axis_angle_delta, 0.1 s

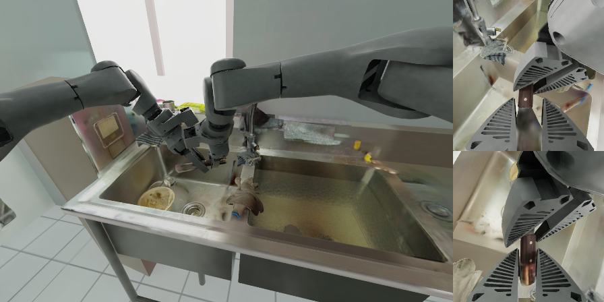R 616 79 94, 49 12 -87, 84 22 50, 33. L 603 113 92, 13 -54 -83, -97 -25 1, 53. Base. Camera 45 27 474, 86 0 -50, 1 -100 1

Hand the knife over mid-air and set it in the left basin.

right position: 0.0 0.0 0.0; rotation: -0.42 0.91 0.03 0.1; gripper: 1.0
left position: 0.3 0.2 0.0; rotation: 0.49 -0.61 0.62 0.8; gripper: 1.2
base: 0.0 0.0 0.0
